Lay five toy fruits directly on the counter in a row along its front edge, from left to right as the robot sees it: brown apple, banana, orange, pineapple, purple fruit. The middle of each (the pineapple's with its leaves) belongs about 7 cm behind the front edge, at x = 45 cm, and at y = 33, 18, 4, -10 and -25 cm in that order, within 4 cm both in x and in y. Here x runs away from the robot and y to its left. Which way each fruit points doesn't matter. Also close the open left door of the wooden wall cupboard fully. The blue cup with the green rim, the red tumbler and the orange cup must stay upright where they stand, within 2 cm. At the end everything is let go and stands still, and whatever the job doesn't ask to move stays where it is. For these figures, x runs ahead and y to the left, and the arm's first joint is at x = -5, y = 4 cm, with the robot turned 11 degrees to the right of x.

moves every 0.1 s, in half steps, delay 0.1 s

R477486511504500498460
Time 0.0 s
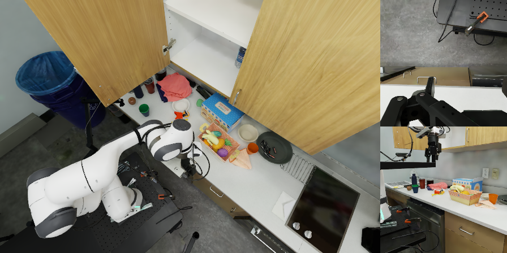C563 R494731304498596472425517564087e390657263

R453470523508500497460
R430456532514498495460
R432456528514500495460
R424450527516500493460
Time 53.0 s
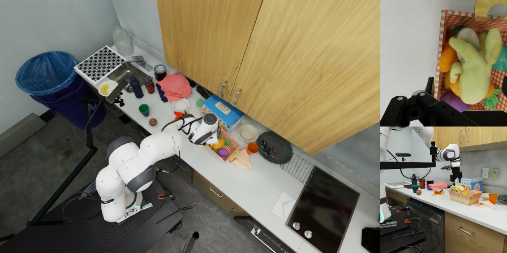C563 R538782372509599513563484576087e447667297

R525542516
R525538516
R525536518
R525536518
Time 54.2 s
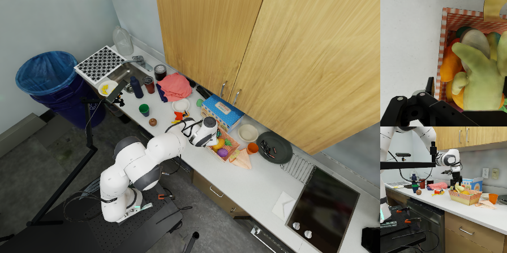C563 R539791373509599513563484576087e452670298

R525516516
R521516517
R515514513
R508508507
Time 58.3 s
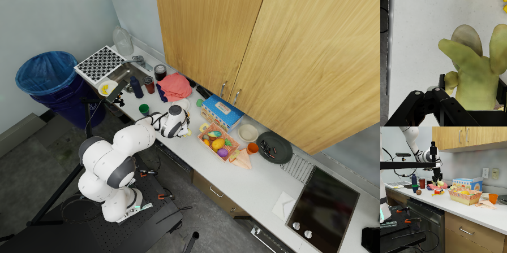C563 R491784386509599512547485587061e427658296

R408492532506494502490
R408492532506494502490
R408492532506494502490
R410500534506494502490
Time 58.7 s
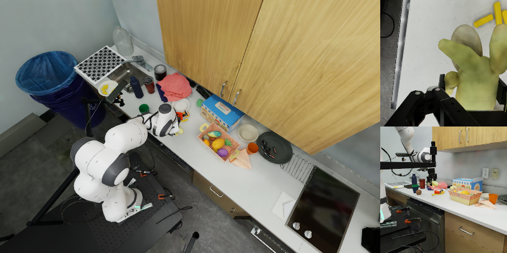C563 R477785390508599512543485589061e421657296

R412508534506494502490
R426530531506494502490
R440548528506492502490
R463568522506492500490
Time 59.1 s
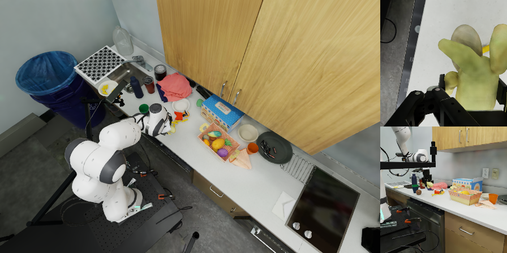C563 R464788392508599513540485591061e418657297

R480586525506490504490e567528548
R490594529506492506490e582534557
R498592530504492508490
R502582530503494508490
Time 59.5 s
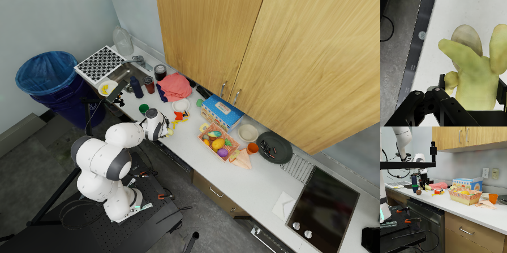C563 R460798391509599514535483592061e423659300

R504558530502496506490
R508544532504498504490
R508536534
R508534532
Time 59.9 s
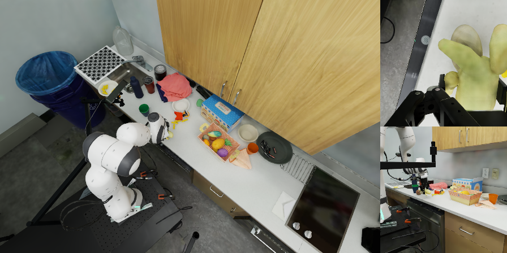C563 R459807391507599514533484593061e429662305

R508532532
R508532530
R510532529
R510532529
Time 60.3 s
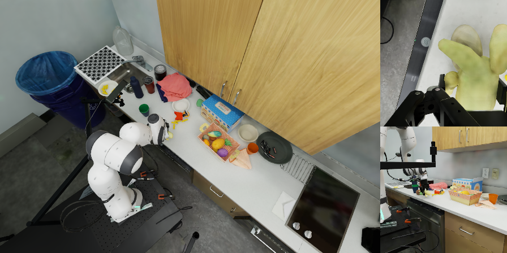C563 R458810391508599515533483593061e431663307

R510532529
R510528531
R512522531
R512518531
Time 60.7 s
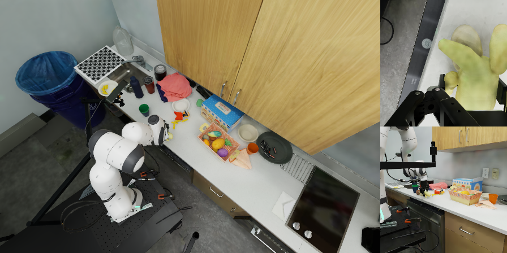C563 R458813390507599515533483593061e432664308

R512514531
R512514529
R512514529
R510514525
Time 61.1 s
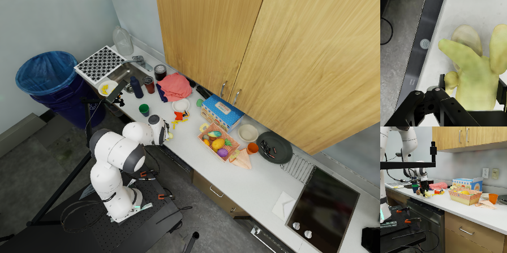C563 R458813391507599515533483593061e433664309

R507512518
R503508510
hold
R500496498
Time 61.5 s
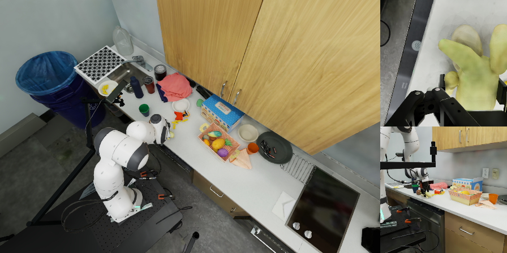C563 R459815395506598516534483593061e435667311

R500494496
R500492496
R500494496
R500494496
R500494496
R500494496
R500494496
R500494496
R500492496500498500527
R500492496500498500527
